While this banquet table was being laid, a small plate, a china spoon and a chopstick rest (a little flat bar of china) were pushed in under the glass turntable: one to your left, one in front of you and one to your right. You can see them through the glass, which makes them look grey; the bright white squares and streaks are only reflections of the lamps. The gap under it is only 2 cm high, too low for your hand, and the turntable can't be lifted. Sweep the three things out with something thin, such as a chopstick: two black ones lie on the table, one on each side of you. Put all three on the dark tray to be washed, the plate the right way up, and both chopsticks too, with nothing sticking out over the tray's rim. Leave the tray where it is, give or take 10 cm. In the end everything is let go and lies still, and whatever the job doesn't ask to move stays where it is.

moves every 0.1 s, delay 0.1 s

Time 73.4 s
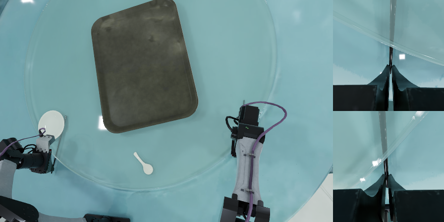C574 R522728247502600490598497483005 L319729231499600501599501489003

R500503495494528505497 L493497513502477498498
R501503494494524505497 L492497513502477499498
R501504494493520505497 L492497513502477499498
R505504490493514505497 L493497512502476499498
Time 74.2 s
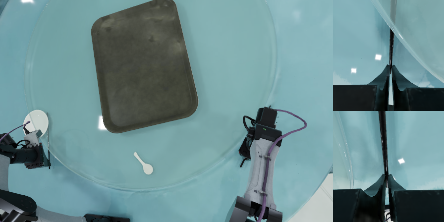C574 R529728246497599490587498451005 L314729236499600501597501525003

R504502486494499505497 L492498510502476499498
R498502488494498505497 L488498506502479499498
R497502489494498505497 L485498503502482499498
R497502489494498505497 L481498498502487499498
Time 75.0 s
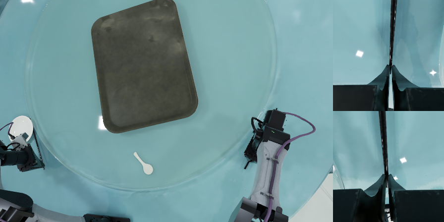C574 R530728244496599489588498452005 L305728233499600501588501547003

R497502492495500504497 L490499502
R497502494496500503497 L489499501
R497501494497501503497 L488499500
R497502495497501503497 L488499500
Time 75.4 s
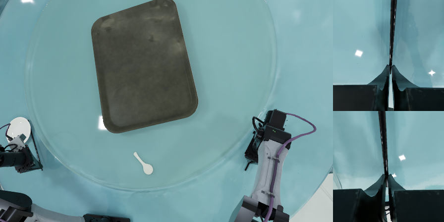C574 R531728243495599487588498452005 L304728233499600501588501548003

R497502496498501502497 L488499500
R498502496498501502497 L491499502
R498502496498501502497 L494499503
R498502496498501502497 L496499504
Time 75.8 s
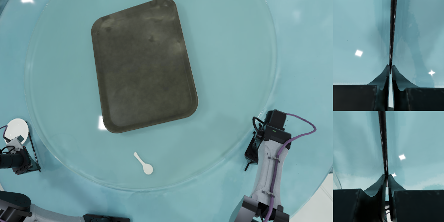C574 R530728243495599486588498452005 L301728231499600501588501548003

R498502496498501502497 L496499505
R498502497498501502497 L496499505
R498502497 L496499505
R498502497 L496500505
R498501497 L496500505
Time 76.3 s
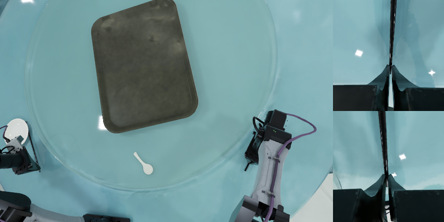C574 R530728243494599486588499452005 L301728231499600501588500548003

R498501497 L497500504
R498501497 L498500504
R498501497 L498500504
R498501497 L498500504
R498500497 L498500504
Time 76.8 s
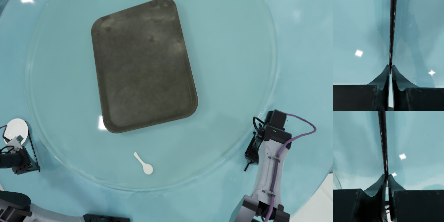C574 R530728243494599486588499452005 L301728231499600501588500548003

R498500497 L498500503
R498500497 L499499503
R499500498 L499499502
L499499502
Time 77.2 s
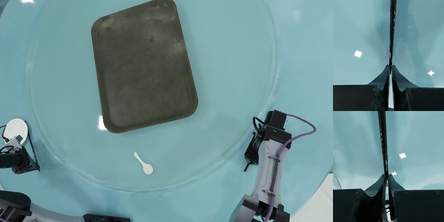C574 R530728242493599485588499452005 L300728232499600502588500548003

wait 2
R493501502500500500497 L507500505499499500498
R486501505501499499497 L513500508498499499498
R473502495501492499497 L519500511
R462502484501485499497 L524500513497499498498
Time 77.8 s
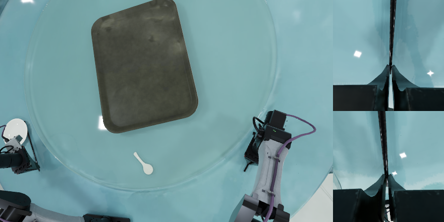C574 R528729242493598484588499453005 L301728233500600502587499549003

R454501476502479499497 L524489512496500498498
R457495481507476498496 L523478508496500498498
R460494488511475497497 L518459503496500498498
R461496491513474497497 L513444500497500500498
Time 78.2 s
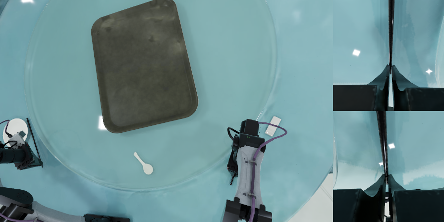C574 R514730229493596474595498470005 L305726236501600501587498549003

R459498493513474498497 L523441508496506503498
R458500494512474499497 L538445515495512504498
R456501496512475499497 L559459528493522508498
R454501496512475500497 L567468539493528512498
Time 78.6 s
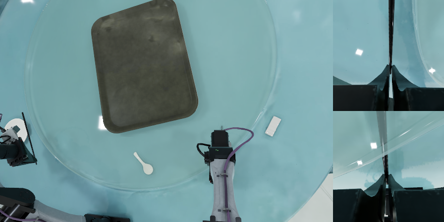C574 R498729219501596474600499502005 L312713244500600499592501540003

R452500496512476501497 L569477542495532516498
R450500497512477502497 L565484542496532518498
R448502497512478503497 L557489542499532520498
R445503497511479504497 L551488546502532521498
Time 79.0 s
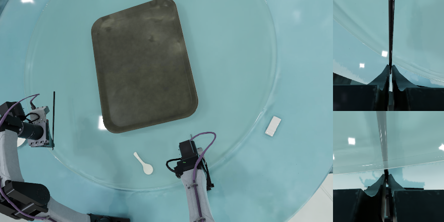C574 R484729213509597476595499532005 L337710260489599496599512505003

R447503499510481504497 L550486548505532522498
R449502501509483505497 L550484550507532522498
R452502506508487505497 L551485551508533521498
R455502507506488505497 L551486552509533521498
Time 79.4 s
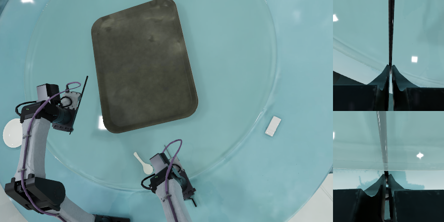C574 R470730208514597481585498553005 L357710276474596505592526472003

R465502507505488504497 L551488556511533520498
R474501506504487503497 L552489560512533519498
R483500505503485503497 L552492563513533518498
R489499506502483502497 L553494562513533518498
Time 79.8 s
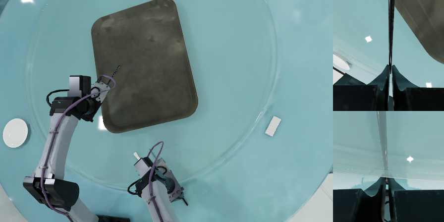C574 R463730208515597483578499562005 L377708291467591524573541445003

R492499505501481501497 L550494559514531516498
R493498505501479501497 L548492557515529514498
R493498505502477501497 L542493552515526512498
R493498505503475501497 L538494548515523511498
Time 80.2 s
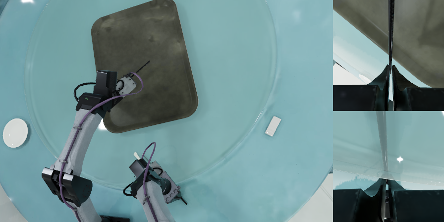C574 R462731207518597482567501574005 L393709306470586542549552430003

R493498506503473501497 L527501538513516509498
R493499507503472501497 L519506529511511508498
R493498508504472501497 L510512520509506506498
R493498508504472501497 L505517513507503506498
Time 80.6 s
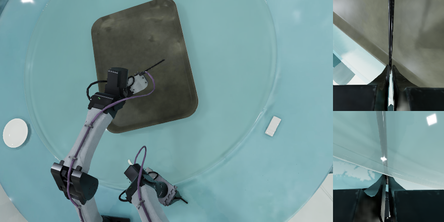C574 R461731207522597485548503588005 L399712314473581552537558428003

R493497508504472501497 L504522508505502505498
R493497508504472501497 L503524507505501505498
R493497508504473501497 L503516506505501505498
R493496507504474501497 L504508506505500505498
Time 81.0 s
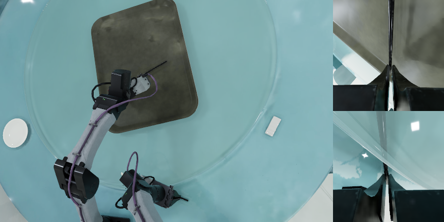C574 R460730206525596490525503597005 L399719314473581552536559427003

R493496502504478501497 L504501506505500504515
R494496497504481501497 L503499505505500504515
R495496488504486501497 L507489499505500504513
R496497480504490501497 L509479493505500504500
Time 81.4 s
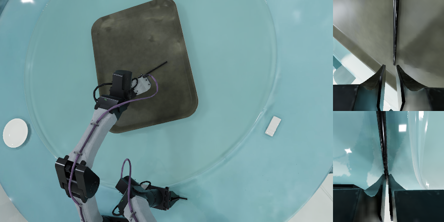C574 R459730205527596494508504600005 L399719315473581552536559428017

R497497474504493501497 L509465493504500504500
R498498471504496501497 L507450493504500504500
R497497481504499502497 L504450496505500504500
R496495491504501504496 L502453500508499503500
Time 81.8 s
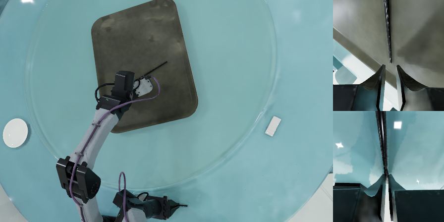C574 R459731197530595496501503600005 L401717313473582550534557426017

R496494498504501505496 L502463498507499503500
R496494499504501505497 L502470498506499503500
R496494499504500505496 L502471499507499503500
R496494499504500505497 L503470501507499503500
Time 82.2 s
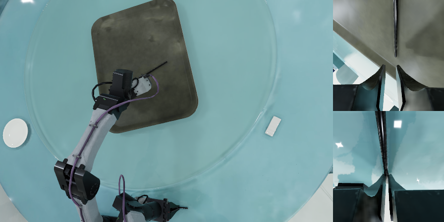C574 R459731196531595497502503600005 L401714312472582550534557425017

R496495499504500505497 L503470501508499502500
R496495499504500505496 L503470502508499502500
R495495500504500505497 L503470502508499502500
R495495500504500505497 L503470502508499502500
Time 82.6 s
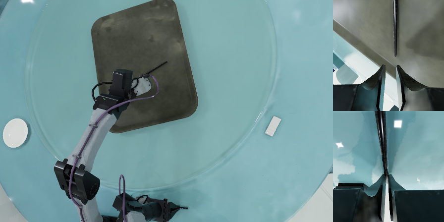C574 R459731196531595497502503600005 L401714312472582550534557425017

R495495500504500505497 L503470502508499502500
R495494500504500505497 L503470502508499502500
R495495500504500505497 L503470502508499502500
R495495500504499505497 L503472502507499502500
R495495500504499505497 L503479501506499501500
R495495500504500505497 L501490501504499501500
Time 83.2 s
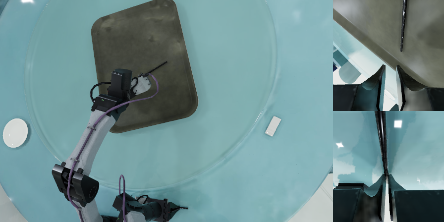C574 R459731196531595497503503600005 L402707313471579555533562429017

R495495499503500505497
R495495499503500505497
R495495500504499505497 L500502501
R495495500504499505497 L500502501
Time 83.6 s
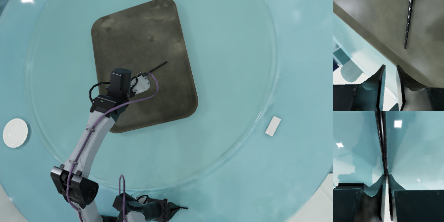C574 R459731196531595497503503600005 L401706313470578555533563429017

R495495500504499505497 L501502501
R495495500504500505497 L501502501
R495495500503500505497 L501503501
R495495500503500505497 L501503501
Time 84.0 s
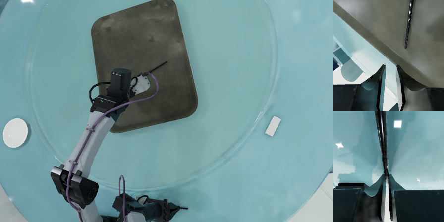C574 R459730196530595497502502600005 L401706313470578555533563429017

R495497500503500504497 L501503501
R496497500503500504497 L501503501
R496497500503500504497 L501503501
R496497500503500504497 L501503501
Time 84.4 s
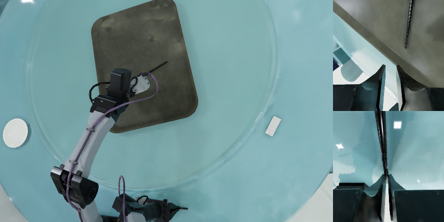C574 R459730196530595497503502600005 L401706313470578555533563430017

R495497501503499504497 L501503501
R495497500502499504497 L501503500
R495497500502499504497 L500503500
R495497500502499504497 L500503499
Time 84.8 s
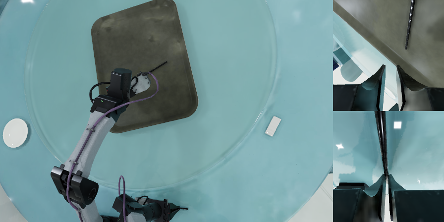C574 R459730196530595497503502600005 L401706313470577556533564430017

R495497501503499504497 L500503499
R496498508503499504497 L489503495
R496499516502500504497 L478502490
R497496521502500504497 L457501481502500501500
R496493526502499504497 L439496479505500501500
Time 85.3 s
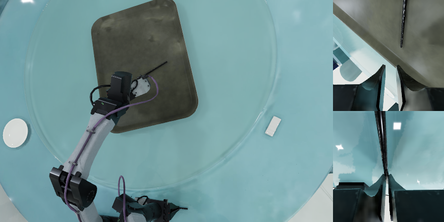C574 R460730197529596497504502600005 L398709308469578554533562429017

R494473521503498504497 L425493479507500501505
R493454516503497504497 L424491483508501500505
R495441517504497503497 L429493485509503500505
R499437521505497501497 L434497485508505500500
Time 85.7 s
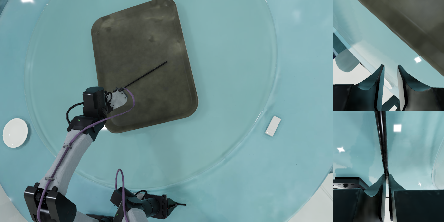C574 R457721201524597498503501600005 L371707296462575555536566435022

R503454545508495499497 L435498484507507500500
R505471566511494497497 L434498484507507501500
R505485584514492496497 L433497484508507501500
R501495592515490495497 L433496484508508502500
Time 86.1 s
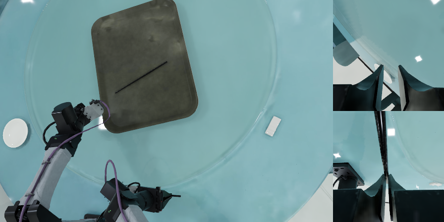C574 R456709214521598504503495600005 L350708286460572556537569438023

R497500595516488496497 L434497485508509502506
R493500598518488498497 L435496485508509502506
R489499603520488501497 L435496485508510502505
R487498606521488501497 L435496485508510502500
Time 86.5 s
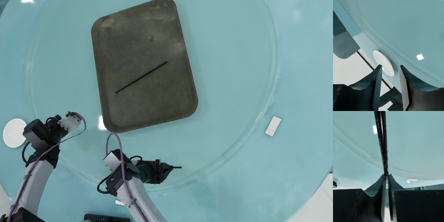C574 R456708238524596515497485599005 L326708274456569558538573443029

R487498608522488501497 L435496484508510503500
R487498608522488501497 L436498484507510503500
R487497604522489502497 L439502487506511503500
R488496601521490502497 L441506490505511502500
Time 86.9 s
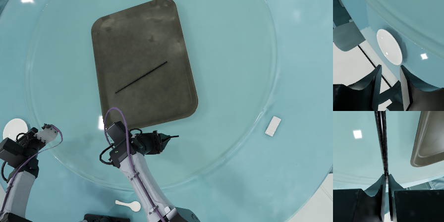C574 R453709269520593532488470595005 L300706261453563561537577449030

R489498591520491502497 L442505494506511502500
R490501584519492502497 L443502494506511503500
R491508563516494501497 L451508497506510503500
R492512549514496501497 L457517498506510502500
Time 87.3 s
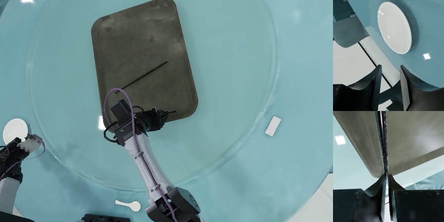C574 R451711289516589542482461590005 L281707253451560563535580451030

R493516535512497501497 L475528504504510501500
R494518530511499501497 L488535509503510500500
R496523525510500501497 L496524512503509501500
R498527523509500501497 L498515512504508501500
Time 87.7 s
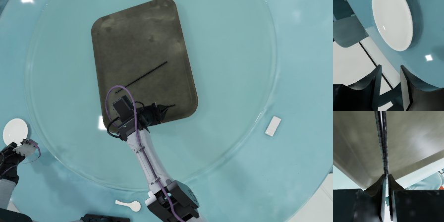C574 R450715292514588545480458588005 L275714252453559565534580451030

R499522521508501500497 L500511509503507501500
R498513522509501501497 L501513508502507500500
R498505522509501501514 L502516507502507498500
R498502521509501501514 L503517506501507498500
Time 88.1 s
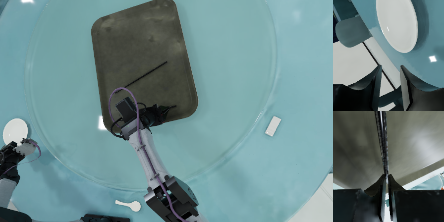C574 R450720292514588545479458588006 L274712253452557566532582453030

R499502520508501501511 L503517506501507498500
R499503520508501501500 L503518506501506498500
R499502520508501501500 L503517506501506498500
R499503520508501501500 L503518505501506497500
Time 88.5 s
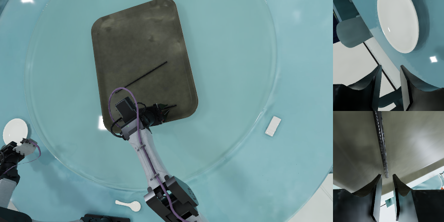C574 R450720292514588545479458588018 L274712253452557567531582453030

R498494515508501501500 L503519505500506497500
R497485510508501501500 L504519505500506497500
R501469509508504501500 L504519505500506497500
R506453508507506502500 L504519505500506497500
R529454504505519505508 L504519505500506497500
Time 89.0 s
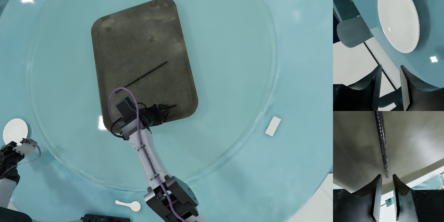C574 R450718292515589544480459589018 L274712253451556567531583453030

R548462500503531508508 L503519505500506497500
R569476494500542509512 L503516504501506497500
R577483492499546511507 L501509503501504499500
R573487489500547513511 L500503502501503500500
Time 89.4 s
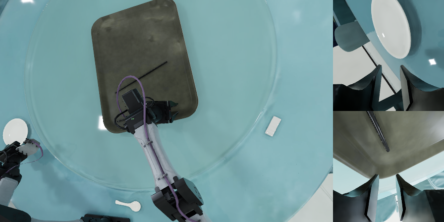C574 R468712291524591533512463592032 L275716254455558568531581451030

R566490487501546515507 L499503501
R562488488504546516510 L499503500
R560486490506546516506 L499503500
R560485491509546516510 L499503500
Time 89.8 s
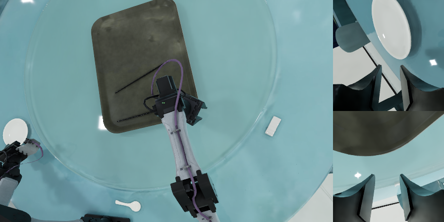C574 R489714286526595517551471581042 L275716254455558568531582451030

R559486491510546516507 L499503500
R558489491511546515510 L499503500
R558492491512545515507 L499503500
R557495491513545514500 L499502500
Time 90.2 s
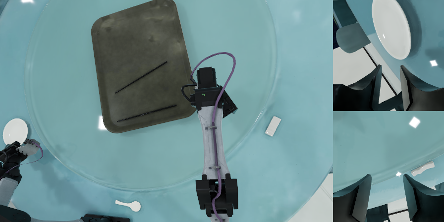C574 R514713282519598508589480541056 L275716254456558569531582451030

R557495494515545512500
R555493500518543510500
R553492506520541507500
R550492510521538505500
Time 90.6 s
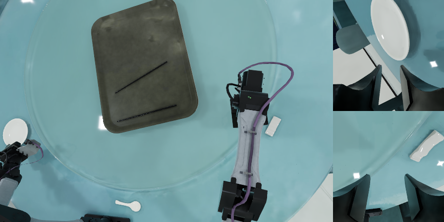C574 R531714275512599504599488501057 L275717254457558569530582451030

R549491512522536503500
R545497514521532502500
R543502514520530500500
R531512518517520498500
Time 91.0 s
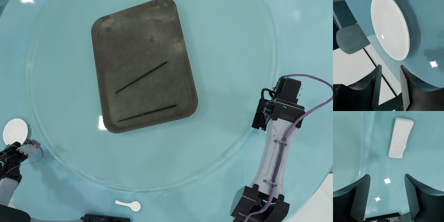C574 R545716271509599508593494465057 L275717254457558569530582451030

R520518522515512497500
R512510525514506496500
R511501526514503496500
R511495525513502495500
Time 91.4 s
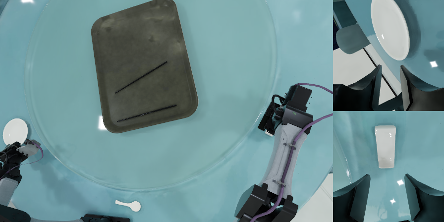C574 R550722270509599511588497453057 L275717254457558569530582451030

R510494522512502495500
R509494520510502496500
R509492519510502496500
R509491520510501496500
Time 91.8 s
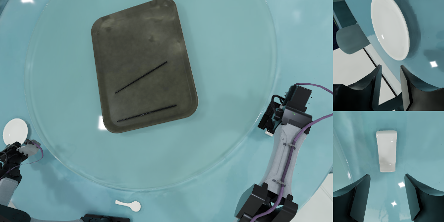C574 R550723271509599512588498452057 L275717254457558569530582451030

R509491520510501496500
R509491520510501496500
R509491520510501496500
R509491520510501496500
R509491520510501495500
R509491519509501496500
R508492516508501496500
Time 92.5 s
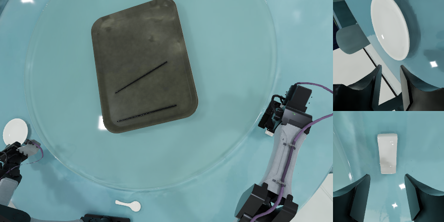C574 R550723272510598514588498452057 L275717254457558569530582451030

R507492513507501497500
R506492513507500497500
R506492512507500497500
R506492512506500497500
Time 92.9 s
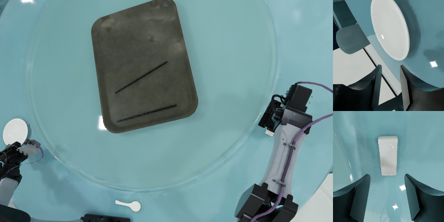C574 R550723273510598515587498452057 L275717254457558569530582451030

R506492512506500497500
R506492511506500497500
R506492511506500497500
R506492511506500497500
R505492511506500497500
R505492511506500497500
R505492510505500497500
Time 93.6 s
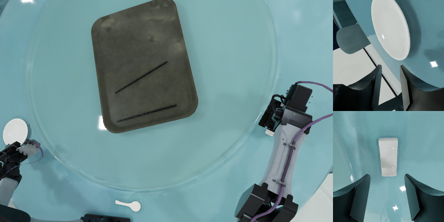C574 R551723274511598516587499452057 L275717254457557570530582451030

R505493508505500497500
R504493508505500498500
R504493508504500498500
R504494507504500498500
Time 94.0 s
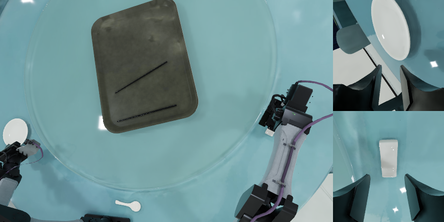C574 R551722274511598517587499452057 L275717254457557570530582451030

R504494507504500498500
R504494506504500498500
R505496507504500498506 L500503502
R507498508504500498506 L499506503
R507499508504500498500 L499506503
R508501508503500498500 L500507502
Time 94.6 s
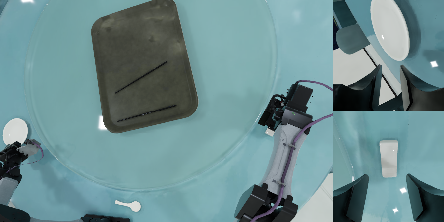C574 R551722274511598518587499452062 L274718254457558569530582451030

R508504507503500498500 L500506502
R508505507503500498500 L500505502
R508507506503500498500 L501507501
R507510505 L502509501
